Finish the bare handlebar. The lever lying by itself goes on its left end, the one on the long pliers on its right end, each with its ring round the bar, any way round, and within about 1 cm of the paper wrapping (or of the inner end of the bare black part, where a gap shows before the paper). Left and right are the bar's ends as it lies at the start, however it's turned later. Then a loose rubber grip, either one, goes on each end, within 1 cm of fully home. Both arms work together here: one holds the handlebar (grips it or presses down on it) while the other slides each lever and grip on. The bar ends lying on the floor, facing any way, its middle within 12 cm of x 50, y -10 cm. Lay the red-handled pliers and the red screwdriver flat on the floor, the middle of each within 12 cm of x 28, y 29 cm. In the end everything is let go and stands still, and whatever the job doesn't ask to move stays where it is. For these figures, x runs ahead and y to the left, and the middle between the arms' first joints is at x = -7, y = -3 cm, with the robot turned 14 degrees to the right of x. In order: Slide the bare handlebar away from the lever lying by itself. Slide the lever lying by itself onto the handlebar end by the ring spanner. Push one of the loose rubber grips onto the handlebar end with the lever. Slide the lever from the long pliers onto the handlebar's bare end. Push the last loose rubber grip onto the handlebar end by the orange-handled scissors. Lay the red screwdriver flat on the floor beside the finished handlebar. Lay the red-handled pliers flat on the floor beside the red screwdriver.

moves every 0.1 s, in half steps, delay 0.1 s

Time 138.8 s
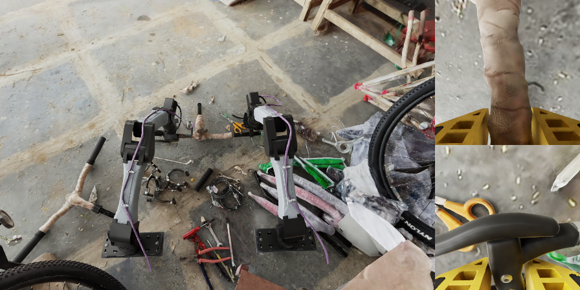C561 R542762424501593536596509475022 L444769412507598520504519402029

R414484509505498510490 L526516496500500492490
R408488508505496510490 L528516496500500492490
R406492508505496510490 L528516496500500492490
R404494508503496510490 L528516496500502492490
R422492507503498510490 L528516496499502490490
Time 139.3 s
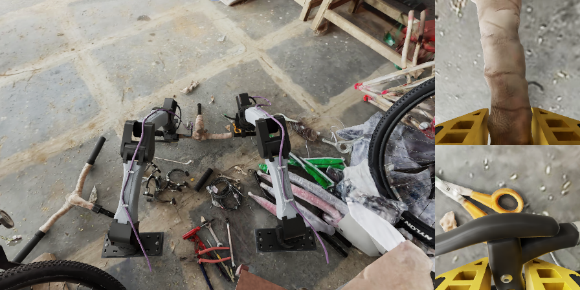C561 R532763424501593536596509474022 L444769411507598519504519402029

R426494506503498510490 L528516496500502492490
R432496504502498508490 L528516498500502492490
R434496506502498508490 L528516498500502492490
R444494505504498508490 L528516498500502492490
R452494505504498508490 L528516498500502492490
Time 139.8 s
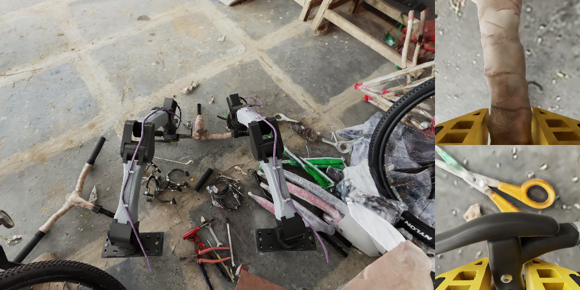C561 R522764424499593536596510475022 L444769411507598519505519402029

R464494506504498506490 L528516498500502492490
R474496506502500502490 L522516497500502494490
R478498505502500498490 L516516497500500496490
R482502503502500494490 L508518498
R486504503502500492490 L502518496500498500490
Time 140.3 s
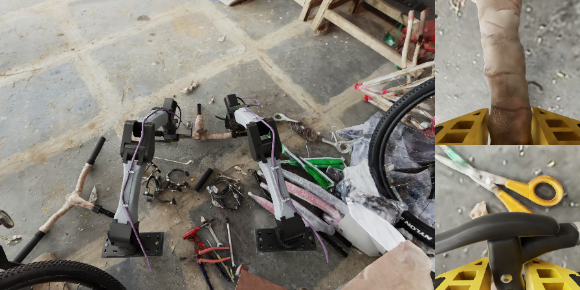C561 R520764424500594535596510474021 L444769411507598519505519402029

R492504502501502490490 L498518496
R494506500501502490490 L494520496498498502490
R494506500502502492490 L494518496
R492506500 L494518496
R492506500 L496518496
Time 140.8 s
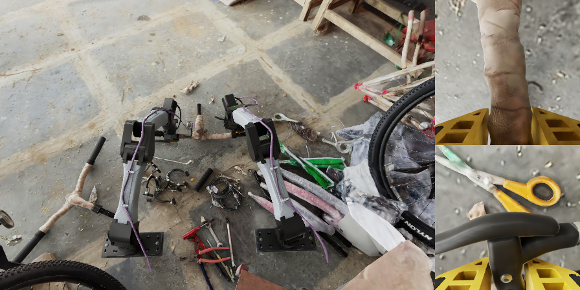C561 R520765424504593535596506474021 L444769411507598519505519402029

R492506500 L494518496
R492506500 L494518496
R492506500 L494518496
R492506500 L494518496
R494504500 L494518496
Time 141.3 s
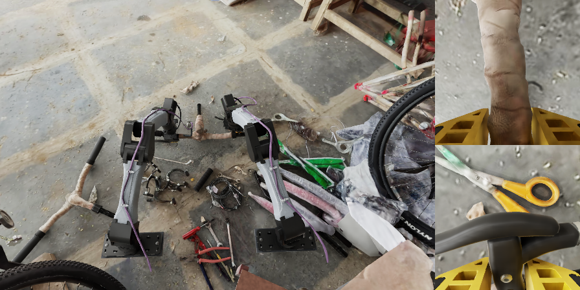C561 R520765424506593535596504473021 L444769411507598519505519402029

R494504502 L494520496
R496504502 L496518496
R494504500 L494518496
R494504500 L496518496
R496504502 L494518496
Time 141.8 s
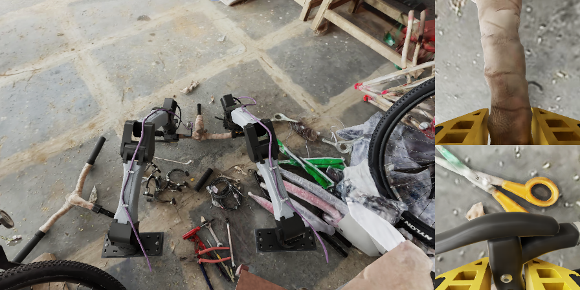C561 R520765424507593535596503473021 L444769411507598519505519402029

R496504500500498502530 L496518498
R496502500500500502530 L498520498
R498500500500500502523 L500520500500500500490
R508492504 L500520500
R514452501 L500520500
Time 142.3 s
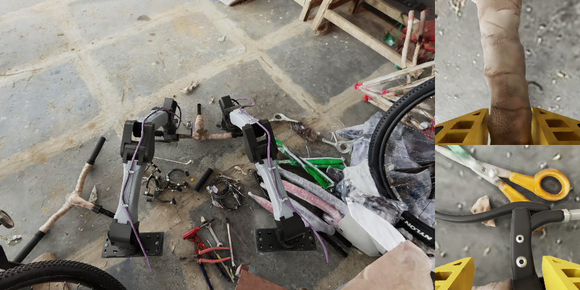C561 R518766423505594535597504474050 L444769411507598519505519402029

R514416495 L500520500
R502392472500504500500 L500520500
R489366451498508502500 L500520500
R470360428496512506500 L500520500
R455368413496516508500 L500520500
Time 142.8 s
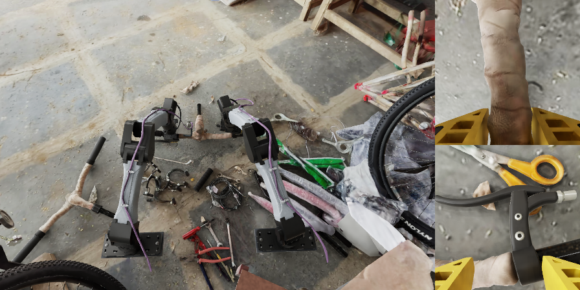C561 R515760417505595532596504472050 L444769411507598519505519402029

R453396393492522508507 L500520500
R455420379489524509507 L500520500
R456438374488528507506 L500520500
R456444374488530507500 L500520500
R457452378490530505500 L500520500
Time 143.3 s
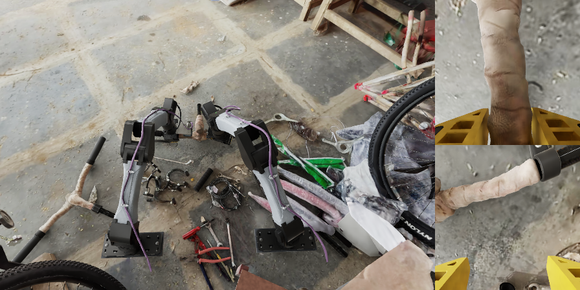C561 R501750396504596526593506464058 L444769411507598519505519402029

R459460380490532505500 L500520500
R463472382490532503500 L500520500
R465482384492532500500 L500520500
R478492405494528500500 L500520500
R487498425496526500500 L500520500
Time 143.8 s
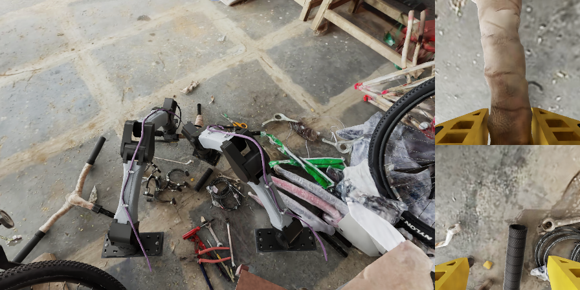C561 R487753372506598519587504451058 L444769411507598519505519402029

R502500462498520500500 L500520500
R509502487502516502500 L500520500
R518504501502512502500 L500520500
R524508499500508498500 L500520500
R528504498498506496500 L500520500
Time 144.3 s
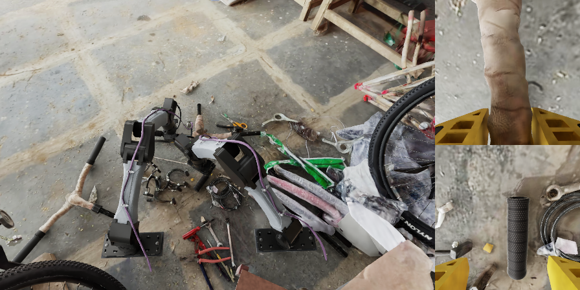C561 R482756364506598518583506444058 L444769411507598519505519402029

R528502498498504494500 L500520500
R530502496496502494500 L500520500
R532502496496502494500 L500520500
R532502496496502492500 L500520500
R534502494496502492500 L500520500
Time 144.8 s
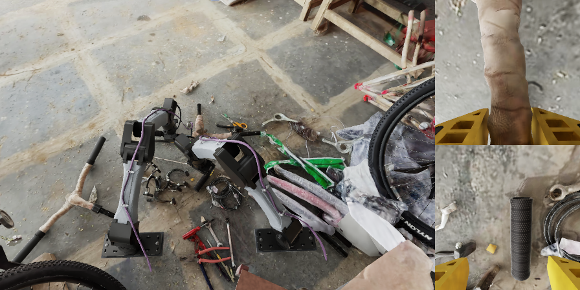C561 R482756365505598519582507444058 L444769411507598519505519402029

R532502494496502492500 L500520500
R534502494496502492500 L500520500
R534502494496502492500 L500520500
R534502494496502492500 L500520500
R534502494496502492500 L500520500
R534502494496502492500 L500520500
R528500494496502494500 L500520500
R520494501 L500520500
R514490503 L500520500
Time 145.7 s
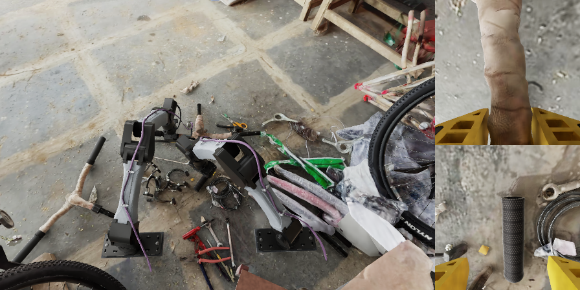C561 R483757363506598517582505443058 L444769411507598519505519402029

R512490503 L500520500
R512490501 L500520500
R512490501 L500520500
R512490503 L500520500
R512490501 L500520500
R512490501 L500520500
R512490501 L500520500
R512490501 L500520500
R512490501 L500520500
R510490501 L500520500
R506490502 L500520500
R504490502 L500520500
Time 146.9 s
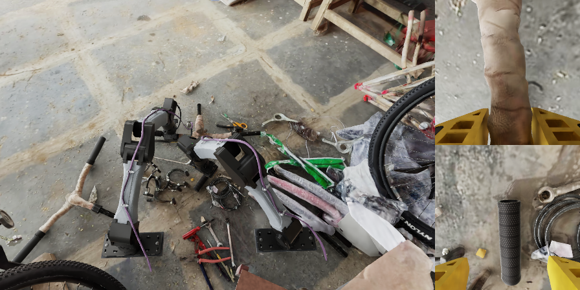C561 R485757364507598517582504442058 L444769411507598519505519402029

R500488502 L500520500
R500488502 L500520500
R500490502 L501522488498498500490
R500488502 L501524478496494500490
R500488502 L502528466494492500490
R500488502 L501530456492490500490
R500488502 L501532446488488501490
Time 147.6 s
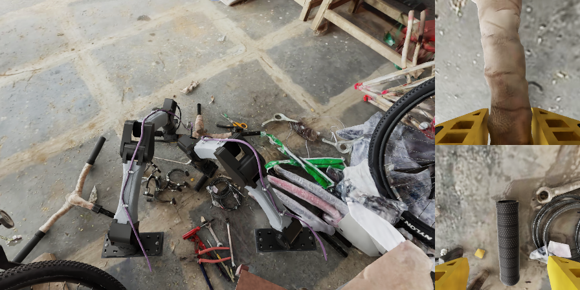C561 R485757364508598516582503442058 L444769411507598520505520402029

R500488502 L502534438484486501490
R498490502 L502536430482486503490
R498490502 L501538424480488503490
R498490504 L501538422480490503490
R498488504 L501538420478494505490
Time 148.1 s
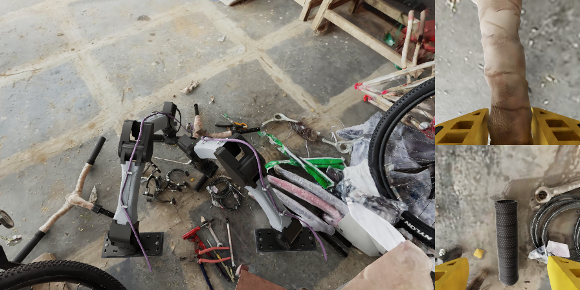C561 R486757363508598516582503442058 L444770407507597522514521403029

R496488504 L502532438482498505490
R498490504 L501528450484502507490
R498490504 L500524460489504509490
R496490504 L500522464490506509490
R496490504 L500520470492506508490
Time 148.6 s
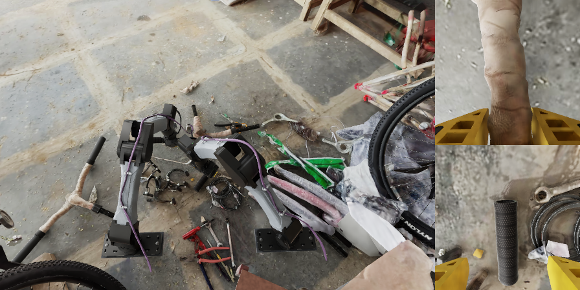C561 R486757363508598516582502442058 L444770405508597522519520404029

R496490504 L501516476494506508490
R496490504 L501514480496504508490
R496490504 L501514480496504508490
R496490504 L501514480496506508490
R496490504 L501514480496506508490
R496490504 L501514480496506508490
R496490504 L501514480496504508490
R496490504 L501516480494504508490
R496492504 L501514480496506508490
R496494504 L501514480496506508490
R498496502 L501514480496506508490
R498496502 L501514480496504508490
R498496502 L501514480494504508490
R498496502 L501516480496506508490
R498496502 L501514480496506508490
R498498502 L501514480496506508490
L501514480496504508490
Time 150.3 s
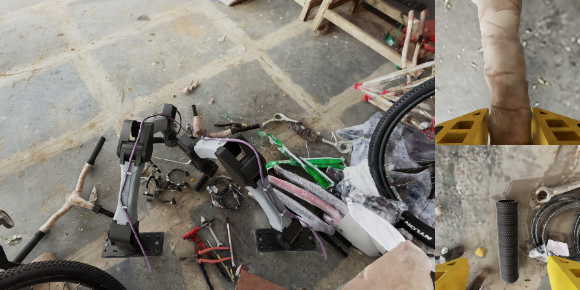C561 R485756364508598516582503442058 L444770405508597522519520404029

L501514480494504508490
L501514480496506508490
R498526502498500494500 L501514480496506508490
R496554500493502488500 L501514480496506508490
R494576500491502485495 L501514480496506508490
R500606494487504479495 L501514480496504508490
R513616483484504475500 L501514480496504508490
R517606481485504477500 L501514480496506508490
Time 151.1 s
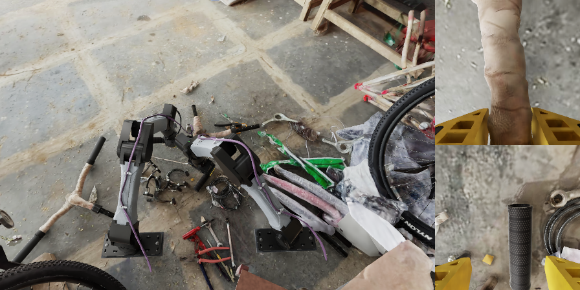C561 R482760367509598516582502442054 L444770405508597522519520404029

R515588483491504483500 L501514480496506508490
R513576485493504486500 L501514480496506508490
R513570485495504490500 L501514480496504508490
R511568487495504490500 L501514480496504508490
R511562487498504492500 L501514480496506508490
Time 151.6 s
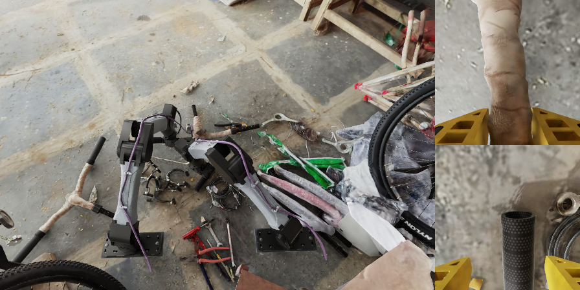C561 R483771366516598510582493443054 L444770405508597522519520404029

R509558489498504492500 L501514480496506508490
R509552489498504494500 L501514480496506508490
R508550492500504494500 L501514480496504508490
R508548492500504494500 L501514480496504508490
R505548490500504494500 L501514480496506508490
R508548492500504494500 L501514480496506508490
R508548492500504494500 L501514480496506508490
R508548492500504494500 L501516480494504508490
R508548492500504494500 L501514480496504508490
R507548490498504494500 L501514480496506508490
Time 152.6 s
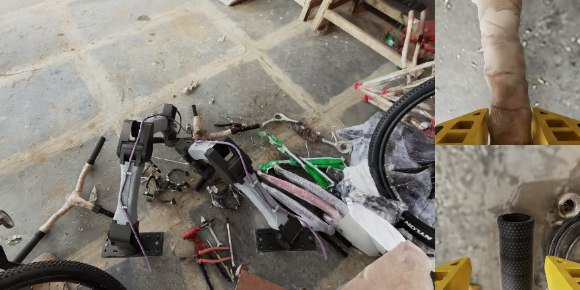C561 R484773366517598510581492442054 L444770405508597522519520404029

R507542490498504494500 L501514480496506508490
R504528492 L501514480496506508490
R498514496 L501514480496504508490
R496512498 L501514480496504508490
R500514496 L501514480496506508490
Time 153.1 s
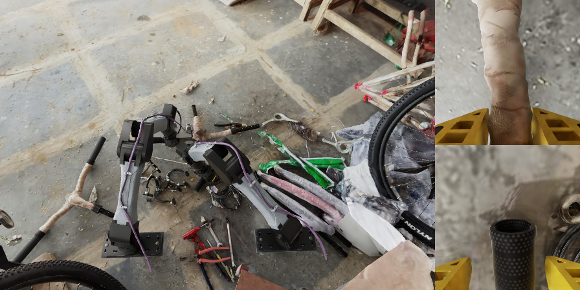C561 R485777365519598509580490441054 L444770405508597522519520404029

R500514494 L501514480496506508490
R500514494 L501514480496506508490
R500514494 L501514480496506508490
R500514494 L501514480494504508490
R502514492 L501514480496504508490
R502516492 L501514480496506508490
R502514492 L501514480496506508490
R502514492 L501514480496506508490
R500512494 L501514480496504508490
R500512494 L501514480496504508490
R502512494 L501514480496506508490
R502512492 L501514480496506508490
R502512492 L501514480496506508490
R503516488 L501514480496506508490
R503522486 L501514480496504508490
R503522486 L501514480496504508490
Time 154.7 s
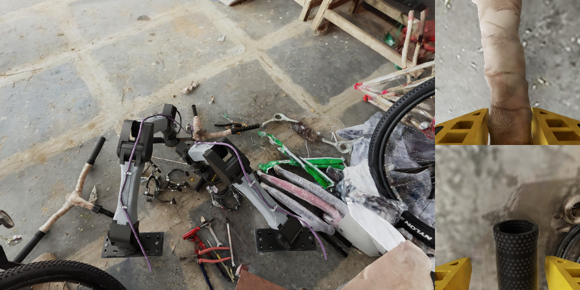C561 R485778366519598509580490441054 L444770405508597522519520404029

R507522484 L501514480494506508490
R509520483 L501514480496506508490
R511520483498500496460 L501514480496506508490
R511520483498500496460 L501514480494506508490
R509520485498500498467 L501514480496504508490
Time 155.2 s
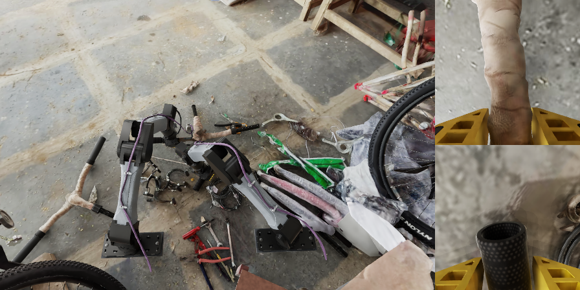C561 R484778366518598510580491441034 L444770405508597522519520404029

R507520486498500498468 L501514480496504508490
R507518486498500498468 L499514480496504508490
R507518486498500498468 L501514480496506508490
R507520486 L501514480496506508490
R507518486 L501514480496506508490
R507518486 L501514480496506508490
R507518486 L501514480496504508490
R507518486 L501514480496504508490
R507518486 L501516480494506508490
R505516486 L501514480496506508490
